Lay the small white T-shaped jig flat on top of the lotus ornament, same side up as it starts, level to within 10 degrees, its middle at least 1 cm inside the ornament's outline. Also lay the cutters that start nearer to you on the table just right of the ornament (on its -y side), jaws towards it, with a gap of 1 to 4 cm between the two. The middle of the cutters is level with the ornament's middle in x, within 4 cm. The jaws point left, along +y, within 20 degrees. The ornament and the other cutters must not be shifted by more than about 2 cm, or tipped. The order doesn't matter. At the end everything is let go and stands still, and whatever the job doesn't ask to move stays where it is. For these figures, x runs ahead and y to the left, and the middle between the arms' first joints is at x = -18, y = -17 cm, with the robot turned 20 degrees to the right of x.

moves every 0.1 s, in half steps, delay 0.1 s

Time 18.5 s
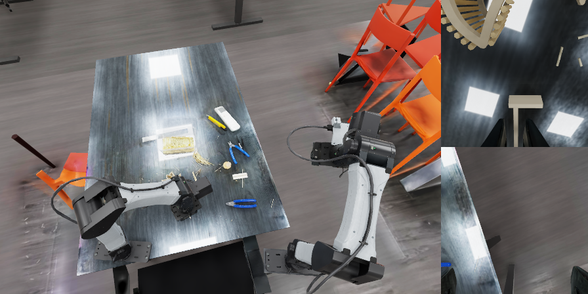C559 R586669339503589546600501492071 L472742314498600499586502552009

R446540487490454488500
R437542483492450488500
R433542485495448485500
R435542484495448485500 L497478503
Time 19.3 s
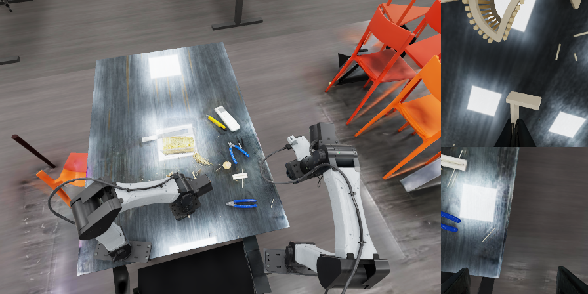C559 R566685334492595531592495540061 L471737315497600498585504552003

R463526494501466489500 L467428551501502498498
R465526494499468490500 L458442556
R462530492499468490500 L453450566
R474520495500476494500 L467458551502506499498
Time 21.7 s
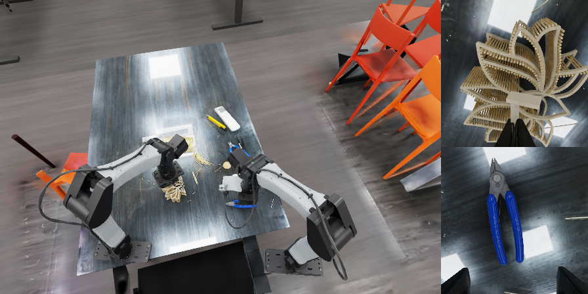C559 R527722326497600503508497600061 L455728340498600496583504555003

R500526487491480492500 L506492515505502496498
R501522489493482492500 L506492515505502496498
R503516489494486493500 L506492515505502496498
R505512488494490493500 L506492513
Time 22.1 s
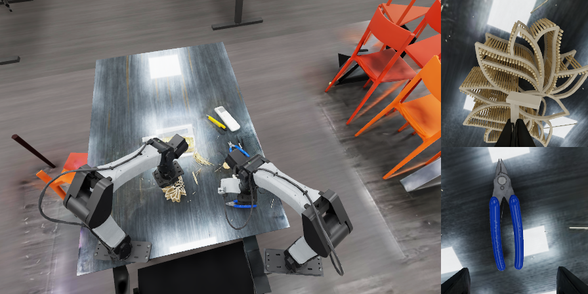C559 R527724325499600501501499600061 L455728340498600497583503555003

R505508488494494495500 L506492513
R505508488494496495500 L506492513
R505508488494496495500 L506492513
R507508488494496495500 L506492513
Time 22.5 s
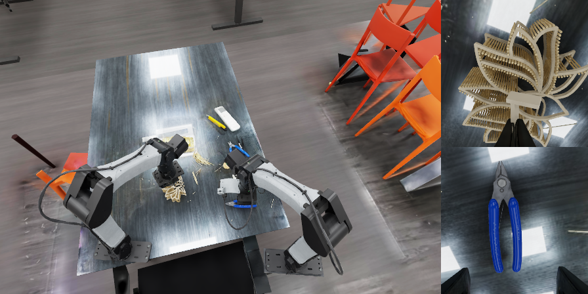C559 R526725326499600502499498600061 L455728340498600497583503555003

R507508488494496495500 L505492511
R507508488494496495500 L502496508
R505508488494496495500
R507508488494496495500
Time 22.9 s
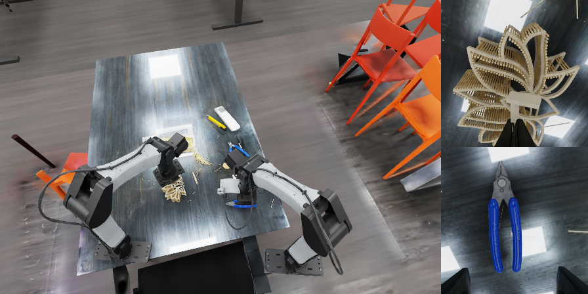C559 R526725326499600502499498600061 L456727342499600499584501555003

R505508490494496495500
R505508490494496495500
R505508490494498495500
R505506490496498495500
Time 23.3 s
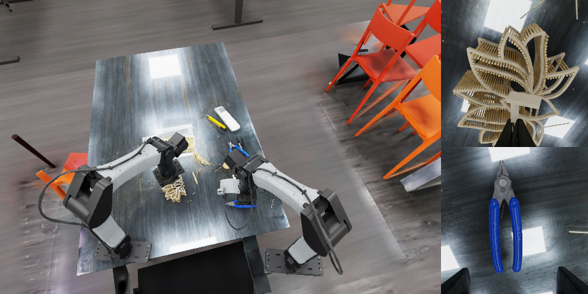C559 R526725326499600501498499600061 L456727342500600499584501555003

R505506490497498497500
R505506490497498497500
R505506490
R504504493
R504502493
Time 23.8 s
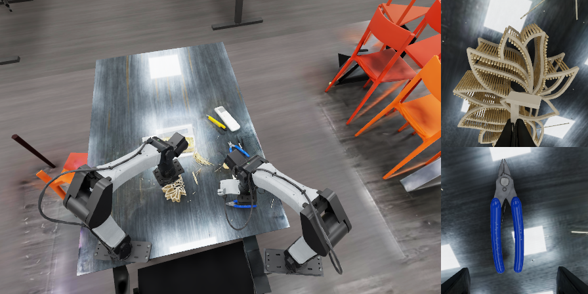C559 R527725325499600501498499600061 L456727342500600499584501555003

R504502493
R502502493
R502502493
R502502493
R503502495
R505502494
R502520493497500497500 L500506500
R502538491 L498514501
R499552490494500495500 L496520501
R496554493 L494526500
R493538498 L492526494
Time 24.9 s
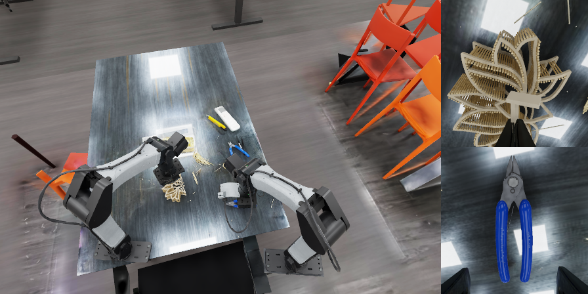C559 R527731324501600499497501600061 L456727343501600501584499555003

R494532500 L491528490495502504498
R496528501 L492526488495502504498
R498530501 L492526488495500504498
R499526498 L492524488495500504498
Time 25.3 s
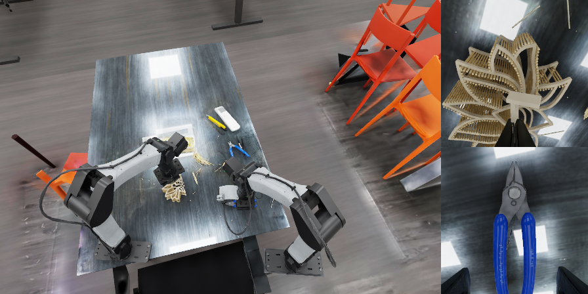C559 R526736324501600499497501600061 L456729344501600501584499555003

R500522500 L492524488495500504498
R499522498 L492522488495500504498
R501522498 L492524488495500504498
R501518498 L492522486495500504498
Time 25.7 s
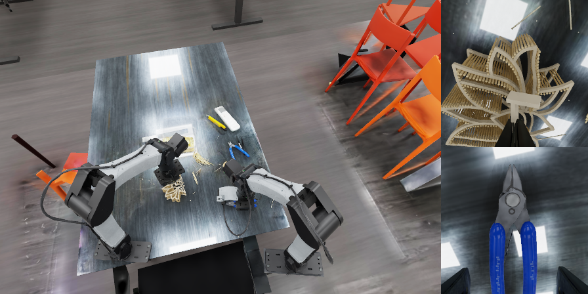C559 R526739324501600499497501600061 L456730344501600501584499554003

R501516498 L492520486495500504498
R501514498 L492520486495500504498
R503512495 L492518488495500504498
R503510495 L492518486495500504498
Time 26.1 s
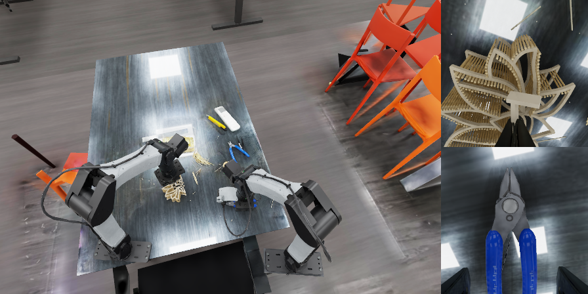C559 R526741324500600500497500600061 L456731344501600501584498554003

R503508495 L492518486495500504498
R503506495 L492516486495500504498
R505506494 L492516486495500504498
R504506493 L492516486495500504498
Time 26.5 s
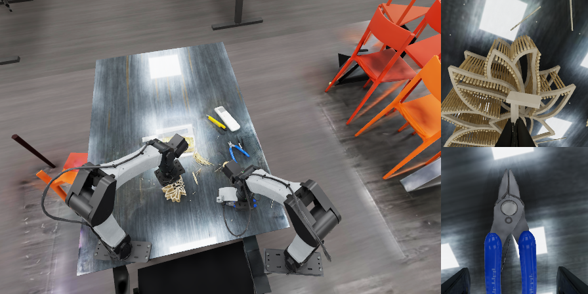C559 R526741324500600500497500600061 L457731344501600501584498554003

R504506493 L492516486495500504498
R504506493 L492516486495500504498
R504506493 L489516484493500504498
R504506493 L492512488495500504498
R505506494 L496508493
R503504495 L496506493
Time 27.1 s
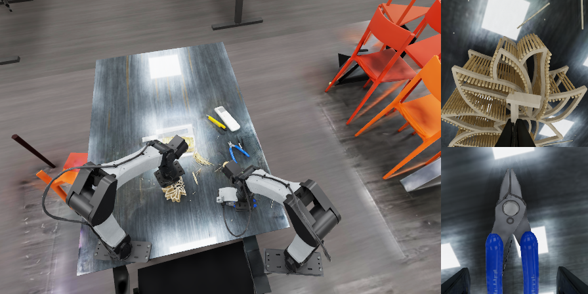C559 R526741324501600499497501600061 L456732343500600500584500555003

L496506493
L496506493
L496506493
L496506493
L496504493
L496504493
R502500499500500500460 L496504493497500503520
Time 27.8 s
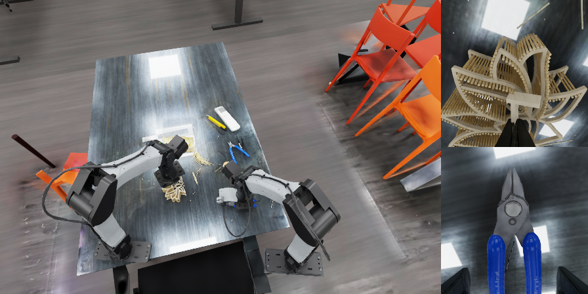C559 R526742324501600499498501600061 L456732343500600500584500555003

R502500499500500500460 L496504493497500503520
R502500499500500500460 L496504495499500502515
R502498499500500500466
R500498500500500500466
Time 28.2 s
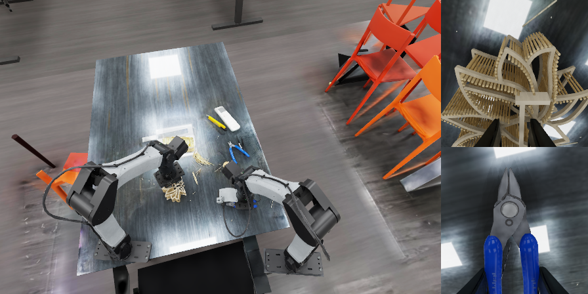C559 R526742323501600499498501600035 L455733342500600499584501554021

R500498500500500500466
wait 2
L498476501
L496454501
R493478504 L488420503504510501500
R488458508 L482390510508520500500
R466444520500496500490 L465380510512528498500
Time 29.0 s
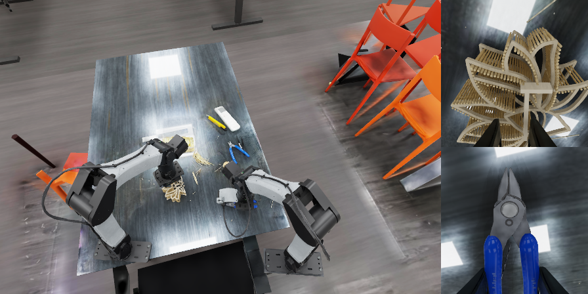C559 R526741323502600498498502600035 L455729342499600497585502553022

R448440534502490501490 L448388507513530500500
R442450536501488502490 L440406501511532503500
R441468534499484498490 L431424500510534505500
R439478533498480499490 L426434505512536505500
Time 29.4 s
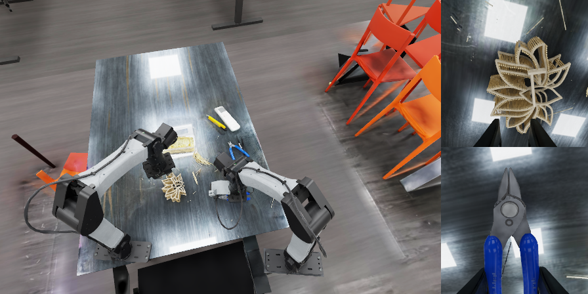C559 R518733329500600500494500600035 L448714344500600503591498542022

R430482538498476499490 L421438509514538504500
R427488543500474500490 L424446510515540502500
R425496543500474500490 L430456510515542502500
R428502540500474500490 L434464511515542502500
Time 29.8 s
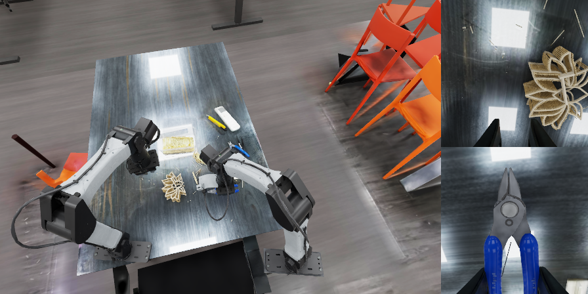C559 R506732336501600500484500599035 L436708345500600507596498529022

R454502526499480498490 L459474508513532500500
R461508524500482500490 L468482505511530501500
R466512520499482498490 L476486503510526499500
R462516526500482500490 L478486504510524499500
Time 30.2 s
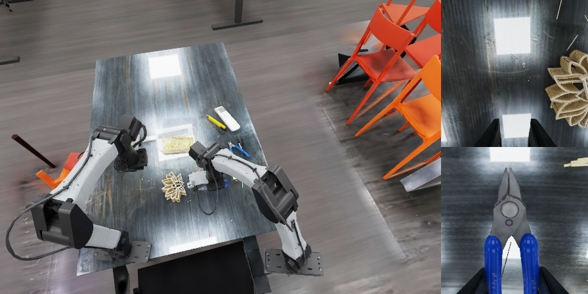C559 R497734340501600499476501597035 L427705346500599511599499516022

R463516523501484502490 L479484508512520497500
R474510516501488502490 L490484509512518497500
R481508512501490502490 L497486509512512497500
R484508511501492502490 L502486508511508495500
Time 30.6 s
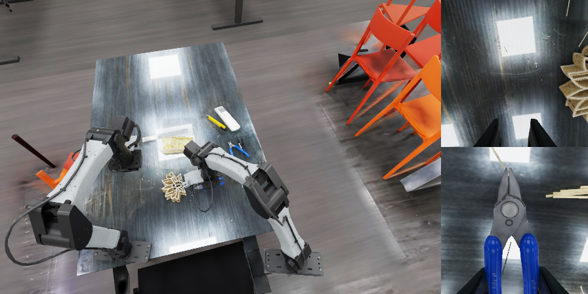C559 R493737343502600499471501596035 L423705346499599511600500508022

R486512508501494502490 L505486509511506495500
R486514508 L505484509509504495500
R484514511 L505484509509502495500
R481514512503496503490 L505484509509502495500
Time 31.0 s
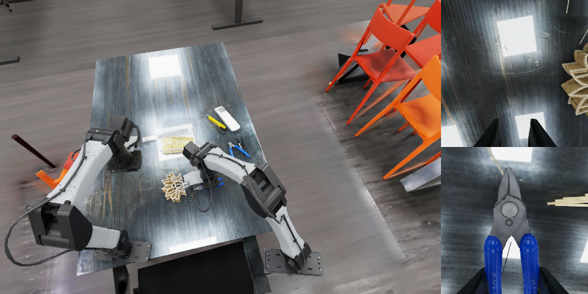C559 R492739343503600498470503595035 L423705345499599511600500506022

R481510514504496505490 L505484509509502495500
R481504514504496505490 L505484509511502495500
R483498513504496505490 L505484511511502495500
R483496513504496505490 L505484511511502495500
